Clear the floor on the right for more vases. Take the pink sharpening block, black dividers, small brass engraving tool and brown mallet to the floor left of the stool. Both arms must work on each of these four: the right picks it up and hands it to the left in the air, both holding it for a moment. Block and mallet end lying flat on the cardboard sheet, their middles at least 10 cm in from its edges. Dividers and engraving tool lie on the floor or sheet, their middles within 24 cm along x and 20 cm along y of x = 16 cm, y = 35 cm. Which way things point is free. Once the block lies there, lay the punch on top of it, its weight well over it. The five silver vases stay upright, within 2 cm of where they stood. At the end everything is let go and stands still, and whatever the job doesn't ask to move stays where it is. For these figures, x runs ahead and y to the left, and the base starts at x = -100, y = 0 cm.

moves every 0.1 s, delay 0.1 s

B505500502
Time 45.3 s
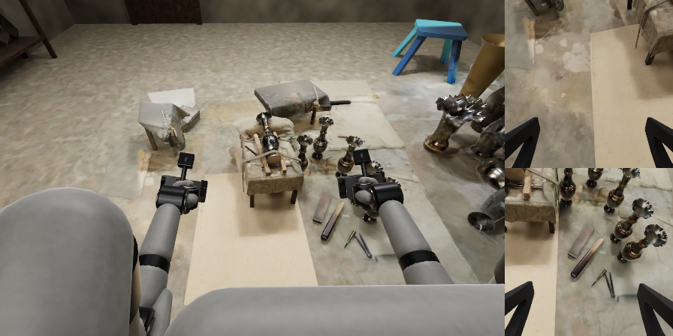C547 R585659384513566574598480501089e575605268 L446661382489568573598518498089e456605266

B510500501
B515500500
B518500500
B519501500
B520501500
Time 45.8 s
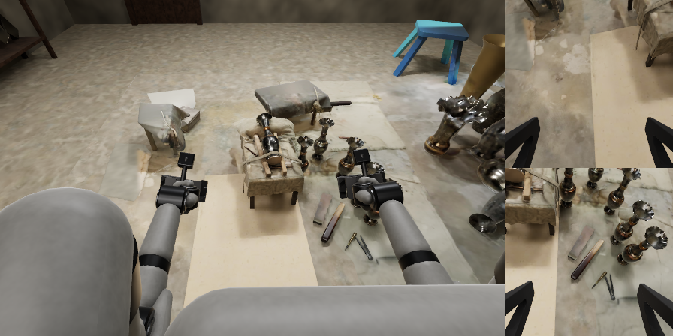C546 R585656386513566574598480501089e576602270 L447658384489568573598518498089e456602268

B520501500
B520501500
B520501500
B519501500
B519501500
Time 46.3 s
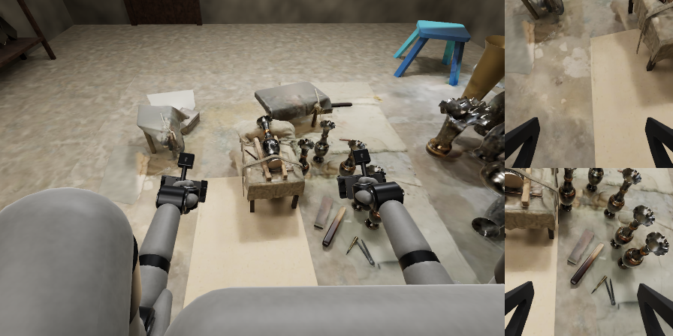C546 R587660387514566574598480500089e575606270 L448662386490568573598518496089e456606270

B519501500
B519502500
B520502500
B520502500
B520502500
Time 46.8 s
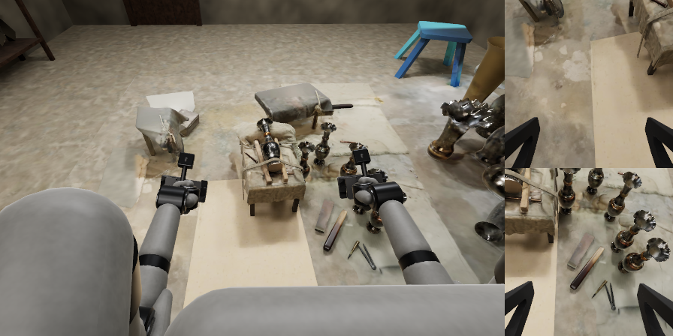C546 R583658385512566574598480502089e573604269 L444660382489568573598518498089e454604266

B520501500
B519501500
B519501500
B519501500
B520502500
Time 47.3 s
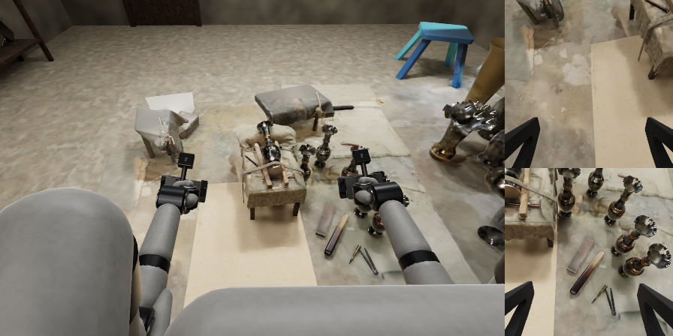C547 R585660384512566574598480503089e576605267 L446662380488568572598518499089e457606264

B520502500
B520502500
B520502500
B519502500
B519502500
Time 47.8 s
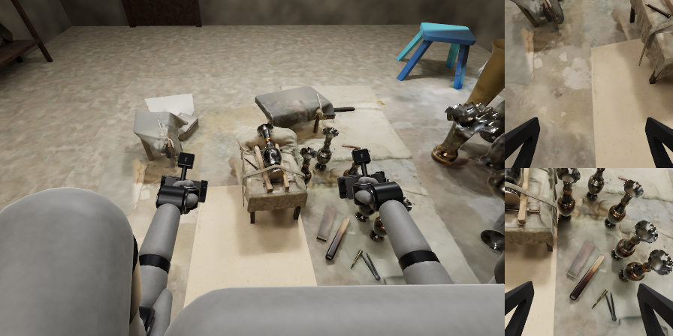C546 R585659386512566574598480502089e575605269 L446661382489568573598518498089e456605266

B519501500
B520501500
B520501500
B520501500
B520502500
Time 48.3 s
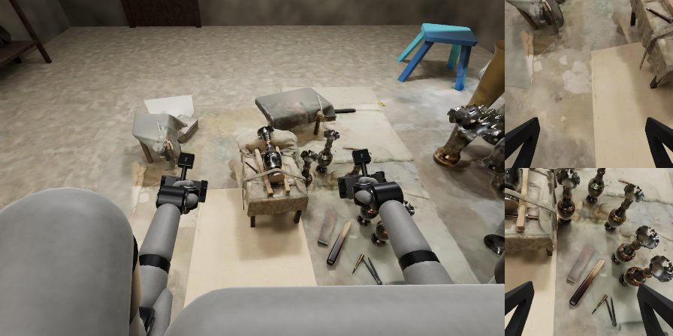C546 R583655386513566574598480501089e573601270 L445657384489568573598518497089e454601268

B519502500
B519502500
B519502500
B520501500
B520501500
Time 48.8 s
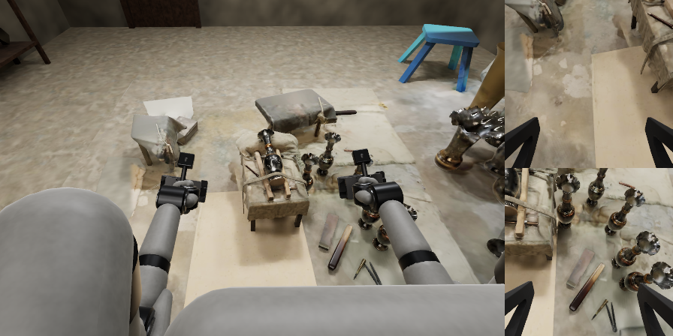C546 R585654383513566574598480501089e574600266 L446656381489568573598518497089e455600265

B520501500
B520502500
B520502500
B519502500
B519502500
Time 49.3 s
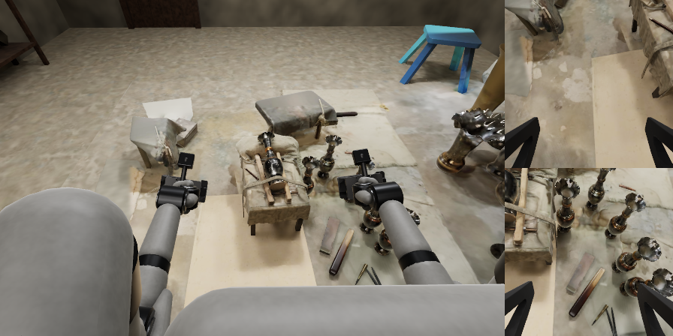C545 R585652387513566574598480501089e574598271 L446654385489568573598518497089e455598269

B519501500
B519501500
B520501500
B520502500
B520502500
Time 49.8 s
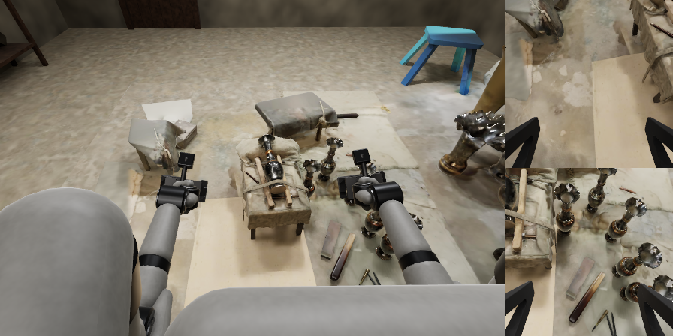C546 R585658386513566574598480501089e574603269 L446660384489568573598518497089e455604268

B520502500
B520502500
B519501500
B519501500
B519501500
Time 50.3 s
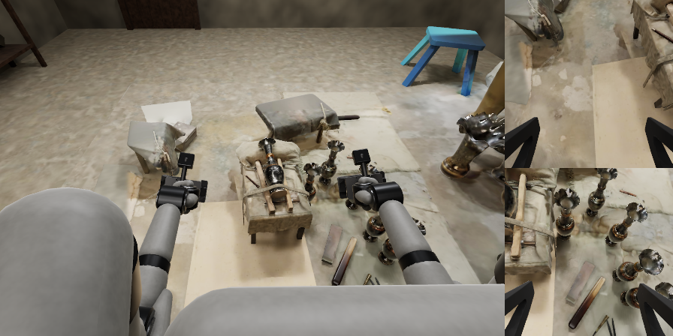C547 R582659384514566574598480500089e571605267 L444661383490568573598518496089e451605267

B520502500
B520502500
B520502500
B520502500
B519501500
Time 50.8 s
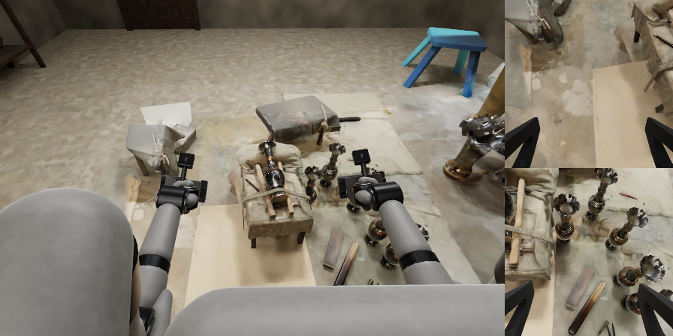C546 R589656382511566574598480503089e581602265 L450658377488568572598518499089e461602262

B519501500
B519501500
B520502500
B520502500
B520502500
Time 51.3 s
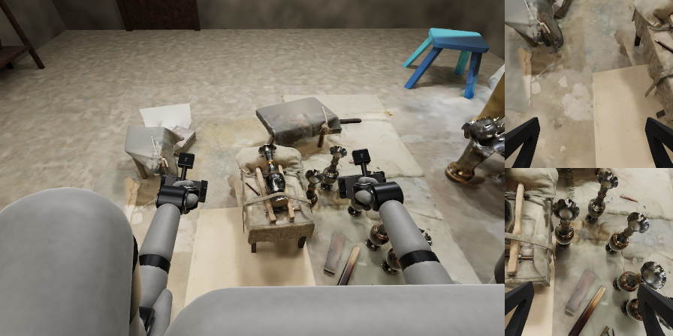C547 R585658384513566574598480501089e575604267 L446660382489568573598518497089e455604266

B520502500
B519502500
B519501500
B519501500
B520501500
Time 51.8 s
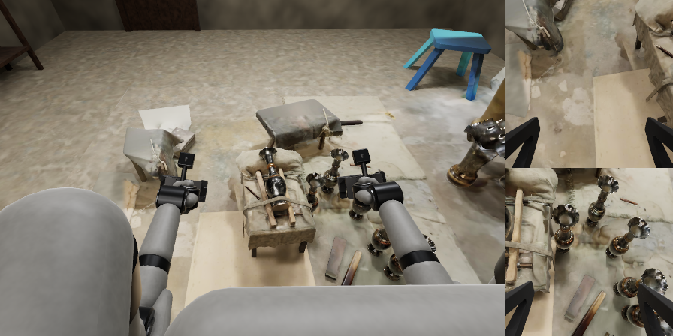C546 R584655385513566574598480501089e574601269 L445657383489568573598518498089e455601267

B520501500
B520502500
B520502500
B519502500
B519502500
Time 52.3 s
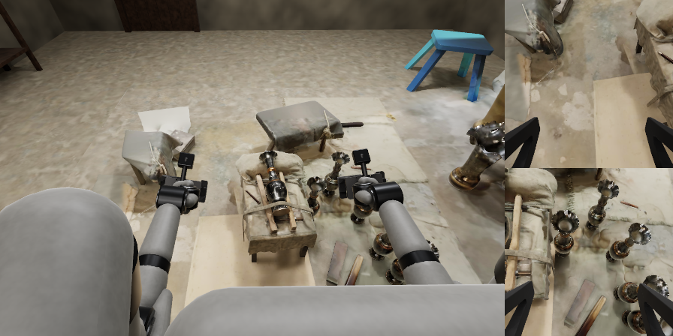C547 R585656379513566574598480501089e575602262 L447658377489568573598518497089e456602261

B519501500
B520501500
B520501500
B520502500
B520502500
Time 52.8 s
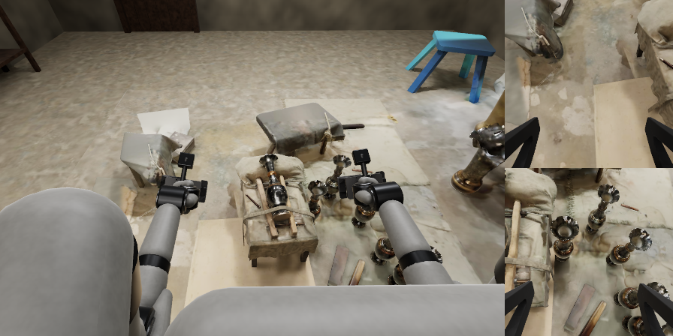C545 R584655388512566574598480503089e576601271 L445657384488568572598518499089e456601268

B519502500
B519502500
B519501500
B519501500
B520501500
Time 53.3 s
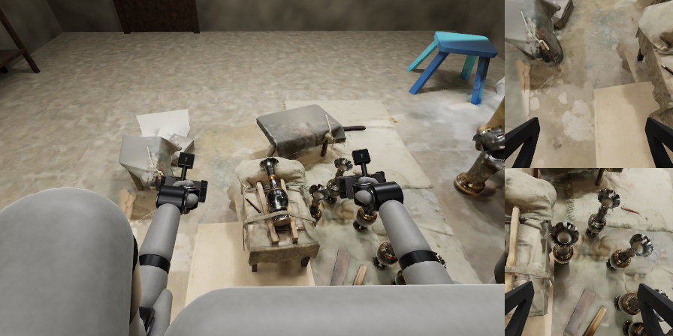C546 R587658385513566574598480501089e577603268 L449660382489568573598518498089e458604266

B520502500
B520502500
B520502500
B520502500
B519501500
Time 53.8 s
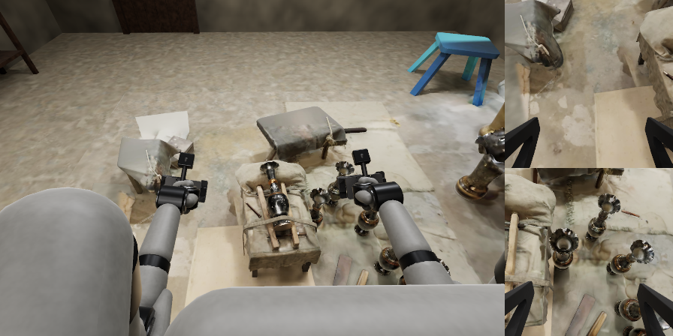C547 R587659384513566574598480501089e577605267 L448661381489568573598518498089e457605265

B514501500
B509501500
B505501500
hold
hold
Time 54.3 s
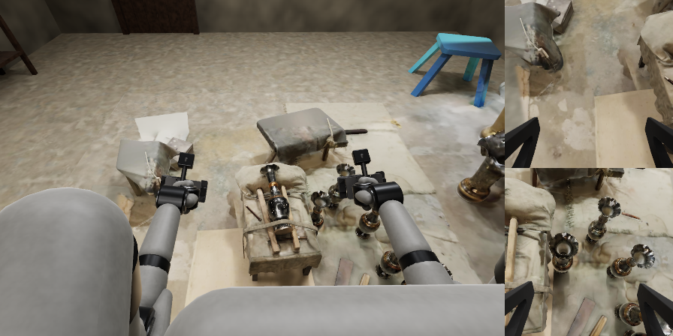C546 R583654383513566574598480501089e573600266 L444656381489568573598518498089e453600264

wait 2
R506501492498500500500 L502497496501503495500
R512502485497499501500 L503494492501505491500
R522503474495499501495 L503490485501508485494
R529508464493499501495 L503489480501510481494
R534509457491498502493 L504487476502513478492
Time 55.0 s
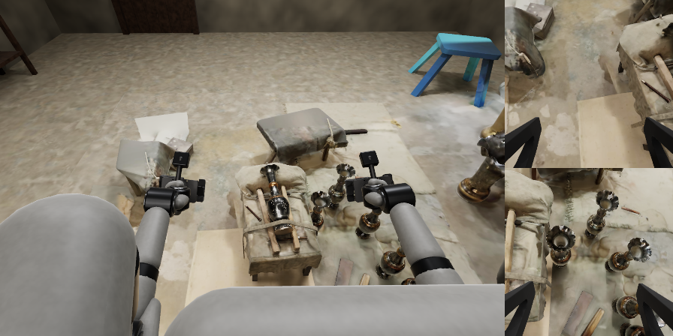C546 R589654377511569571598481503086e578600261 L447652378507566575599503489085e450601259

R536508453490498502500 L505486474502514477500
R539507451490498501494 L506485474503514476493
R537508450490497502500 L507483475503514475495
R536509449490497503494 L508483475503514475493
R537508450490497502500 L507482475503514475500
